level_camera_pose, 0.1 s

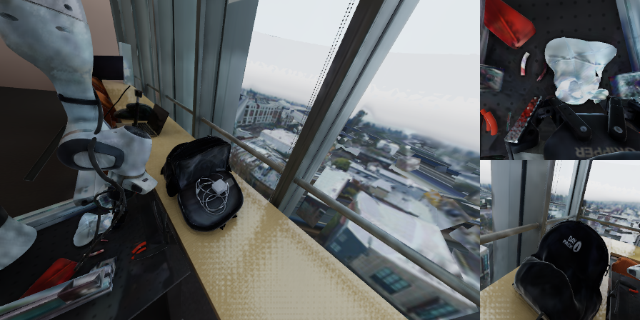R -349 510 312, -25 95 -20, -63 0 78, 67. Camera 522, 11 49 87, 98 -21 0
R413627328475595480437500578067

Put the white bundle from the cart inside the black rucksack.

R412627328475595480437500577027
